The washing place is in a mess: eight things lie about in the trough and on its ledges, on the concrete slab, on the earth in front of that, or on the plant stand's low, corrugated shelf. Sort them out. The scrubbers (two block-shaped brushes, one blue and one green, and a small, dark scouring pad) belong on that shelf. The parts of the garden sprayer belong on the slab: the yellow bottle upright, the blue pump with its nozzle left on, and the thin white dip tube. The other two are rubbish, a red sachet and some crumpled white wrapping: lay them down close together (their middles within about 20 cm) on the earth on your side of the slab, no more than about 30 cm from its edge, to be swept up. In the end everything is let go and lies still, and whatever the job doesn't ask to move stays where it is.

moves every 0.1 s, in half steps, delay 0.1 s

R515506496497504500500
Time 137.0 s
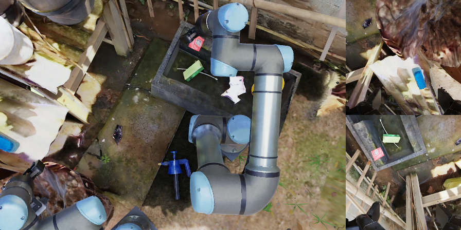C577 R518759386470588537425502434087 L381759258466588534429499430088

R530512493493508502500
R564528485488518503500
R584538480484522505500
R610548472479530505500 L512510511501498498500
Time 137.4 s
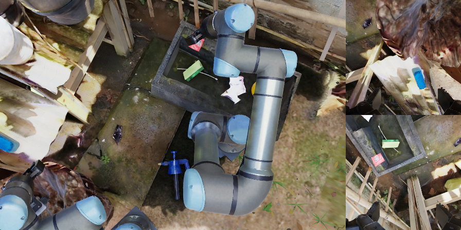C577 R528763384471590533419496441087 L381759258466588534429499430088

R618550468476532505500 L522520524501494496500
R625554466476536505500 L545540546502488491500
R625554466478536503500 L559552561504484488500
R628556465479538502500 L578568580505482486500
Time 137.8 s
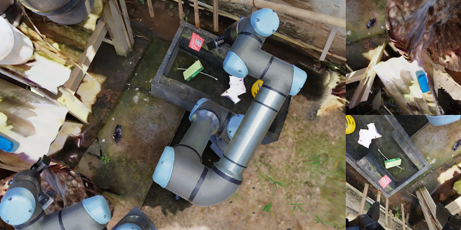C577 R551773378475593526409486461087 L388766265468589533433504426088

R629556461479538502500 L584574588505480484500
R630556459480538500500 L590580594505478484500
R629556456482538501500 L590580594503478482500
R631558455483540500500 L591580595504478485500
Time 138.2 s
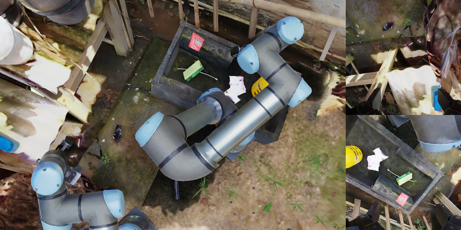C577 R574783370480596519402483486087 L404779282473591532444513418088

R632558453483540500500 L591580595502478484500
R633558454484540498500 L593582593502476484500
R633558452484542498500 L591582592503476482500
R634560450485542496500 L593582593503476482500
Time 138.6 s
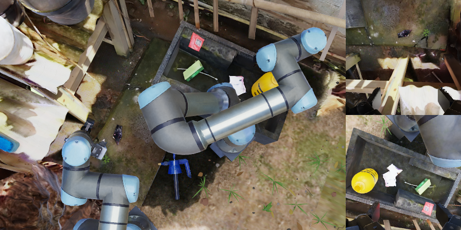C577 R599793362485598513402483514087 L421794299479593530459519411088

R633560449485542496500 L593582593503478482500
R634560450488542496500 L593582593500478483500
R633558449488542496500 L594582592500476483500
R633558449489542494500 L593582593500476483500
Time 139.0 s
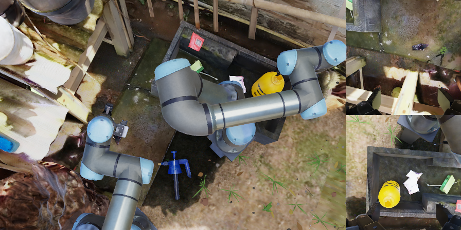C577 R624804353491599508410488541087 L438809316485595528475523406088

R633560449489542494500 L594582595500476483500
R633560449491544496500 L594582595500478483495
R633560449491544496500 L595580593500476483495
R622554453492540494500 L594582592500476483495
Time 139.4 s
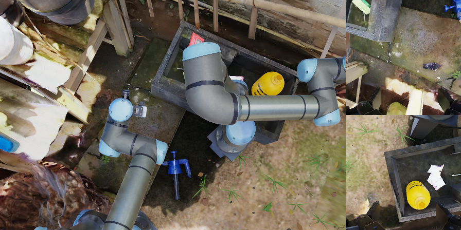C577 R648815343496600504424494565087 L455824333491596526492526404083

R614548457492536494500 L594582592498476483500
R583534469494526495500 L594584592498478483500
R559526477495518496500 L594584592498478483500
R528510489500508497500 L594586592499478482500
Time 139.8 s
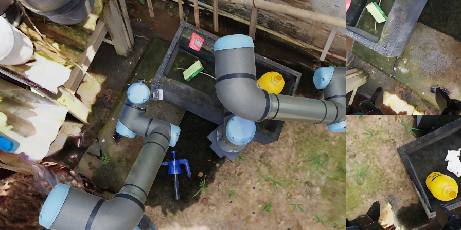C577 R664822337499600500437500578087 L472840350498597524509524403083

R514504495 L594586592498476483500
L592588591498476483500
L590588590496476485500
L588592590496478485495
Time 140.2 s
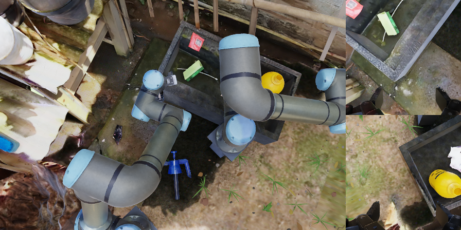C577 R666823336500600500438500579087 L489856367505597523526521406083

L588592590496478485495
L583598589495476484494
L580598590495476484500
L575602590494476485500
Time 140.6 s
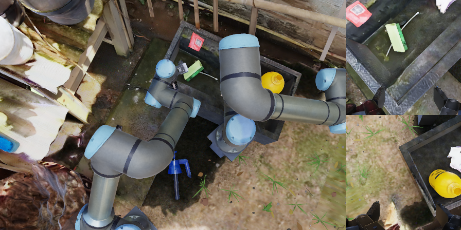C577 R666823336500600500438500579087 L504873384511597521542515410076

L573604589492478487500
L569608588491476488500
L569610588491476488500
L562604581493478490500
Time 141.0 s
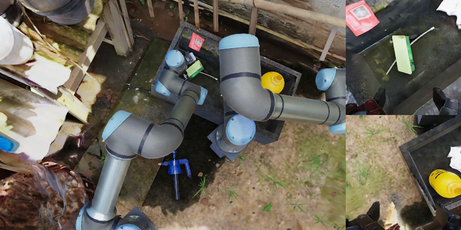C577 R666823336500600500438500579087 L517892400516597519556507417076

L555596573493482490500
L538572553493486492500
L529554539495490494500
L511528518497494498500
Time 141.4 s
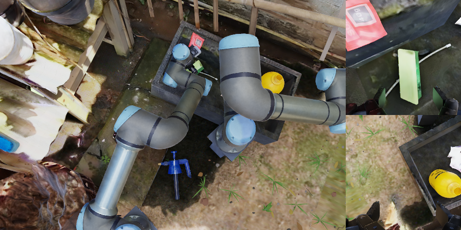C577 R666823336500600500438500579087 L525905411519597517564500423076

L504514508
hold
hold
hold
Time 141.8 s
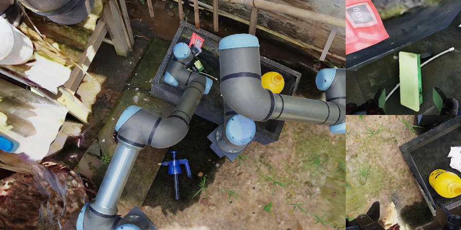C577 R666823336500600500438500579087 L526907412520597516565500424076

L501514498
L506528499
L512558504501498498500
L518580509
L517584510
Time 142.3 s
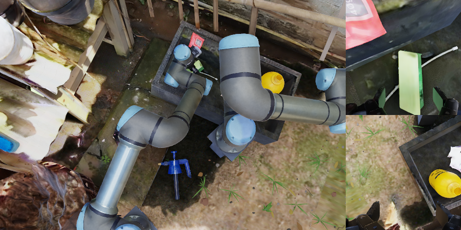C577 R666823336500600500438500579087 L527914413520597517565500424076

L517572510
L512546507
L508532503
L504512501500500500460
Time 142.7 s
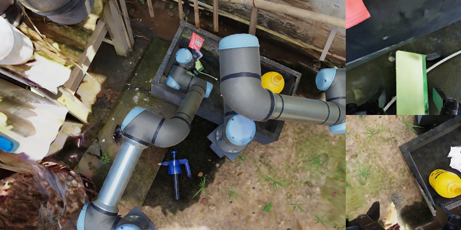C577 R666823336500600500438500579087 L529926415520597517565500424076

L503506500500500500460
L503500500500500500460
L503498500500500500460
L501496498500500500460
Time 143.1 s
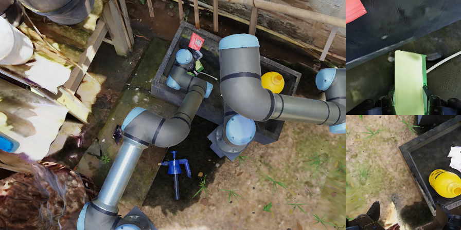C577 R666823336500600500438500579087 L530927415520597517566500424040

L501494498500500500460
L501494498500500500460
L502496501500500500460
L502496501
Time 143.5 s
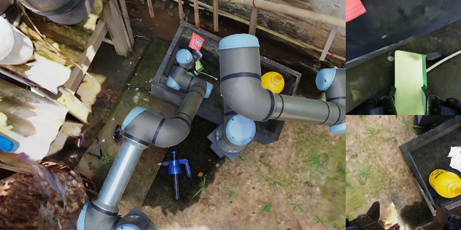C577 R666823336500600500438500579087 L529927414520597517566500425040

L502496501
L502496501
L502496501
hold
L502496501
L502496501
L502496501
L502496501
L502496501
L502496501
hold
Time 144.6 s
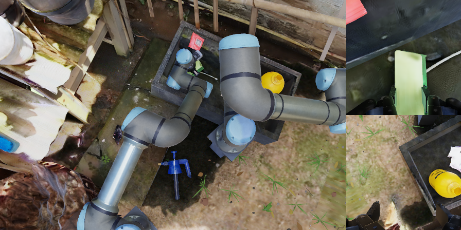C577 R666823336500600500438500579087 L529926415520597517566500425040

hold
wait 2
L500490497
L499480494
L495448486
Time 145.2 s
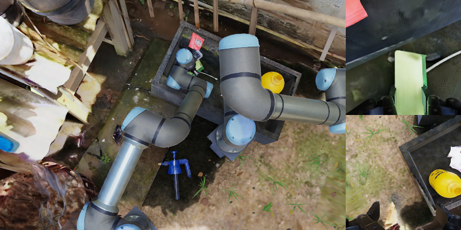C577 R666823336500600500438500579087 L529924414520597517566500425040

L491426481
L491388478510510500490
L495368479518522499490
L496358482533540499490
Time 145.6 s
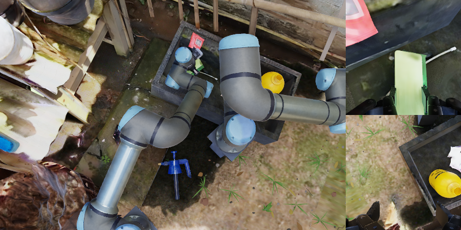C577 R666823336500600500438500579087 L528907410521596521561504421040

L497364488542548501490
L476374475548550506490
L457378463546544509490
L427392441536528509490
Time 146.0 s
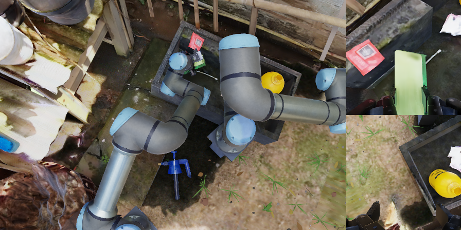C577 R666823336500600500438500579087 L525883406528588539535529411040

L411404432524514508490
L396422418512500507490
L393430416508496506490
L388442409502492504490
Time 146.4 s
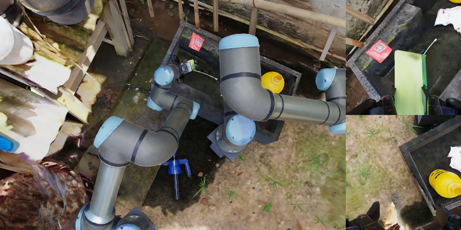C577 R666823336500600500438500579087 L507867392526584548529540413040

L386446408500490503490
L385452407498488503490
L385454407496486502490
L385456407494486501490
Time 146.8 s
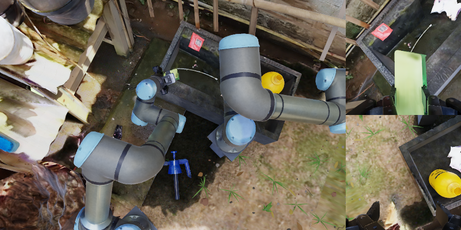C577 R666823336500600500438500579087 L486858374521585548534540415040

L386458405493486500490
L386460405493488500490
L384462404492486501490
L384462404492486501490
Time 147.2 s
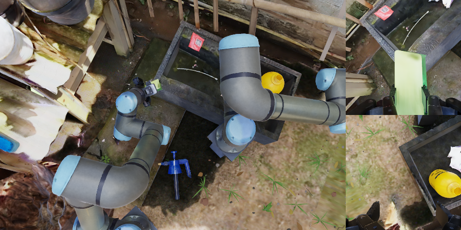C577 R666823336500600500438500579087 L465850357516587546542536417040

L384462404490486500490
L383460406491488498490
L383460406490486497490
L384460409491486498490
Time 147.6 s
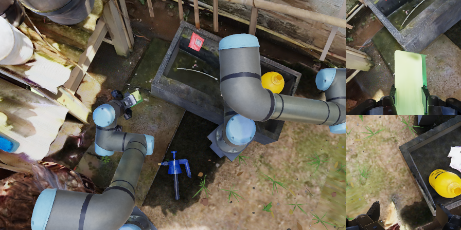C577 R666823336500600500438500579087 L444842339513590542549531419040

L382460410490486497490
L380460413490488497490
L379458415490486497490
L376458423491486496490
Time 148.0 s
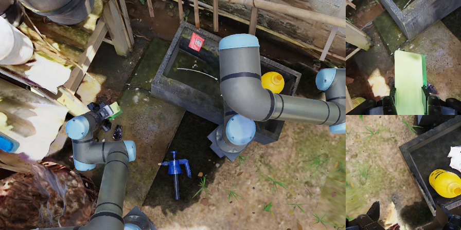C577 R666823336500600500438500579087 L422835323510592537556525421040

L373458426491484496490
L368458437492484494490
L366460443491484496490
L359462458492482494490
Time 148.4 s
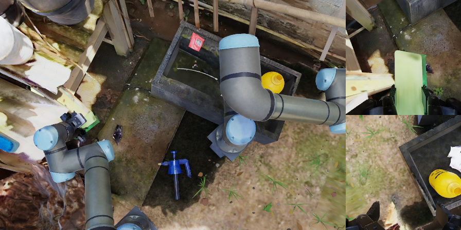C577 R666823336500600500438500579087 L398827311510594533565520426040

L357466468490482493490
L353470490493478490490
L351474509491478488490
L353484533491476488490
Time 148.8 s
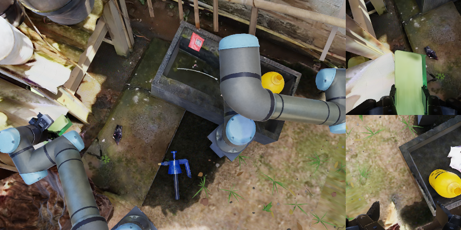C577 R666823336500600500438500579087 L371821308510595530575512435040

L355490547491476488490
L364508563494474488490
L368520571494474488490
L403554560496482489490
